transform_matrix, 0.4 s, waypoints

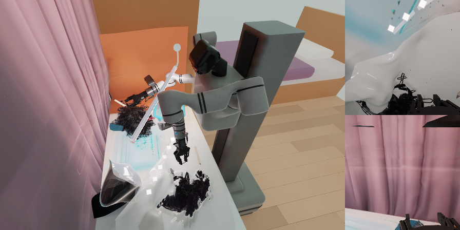R 429 -322 137, 93 25 -27, 26 -97 -1, 62. L 172 130 72, -4 39 -92, -90 -41 -13, 27. Camera 330 615 840, -15 -73 -67, -98 20 0
right matrix: 0.264 0.261 0.929 0.429 0.063 -0.965 0.254 -0.322 0.963 -0.008 -0.271 0.137; gripper: 0.062
left matrix: 0.432 -0.901 -0.043 0.172 -0.824 -0.414 0.387 0.130 -0.366 -0.132 -0.921 0.072; gripper: 0.027

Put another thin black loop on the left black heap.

left matrix: 0.422 -0.906 -0.014 0.188 -0.798 -0.379 0.469 0.208 -0.431 -0.186 -0.883 0.075; gripper: 0.000
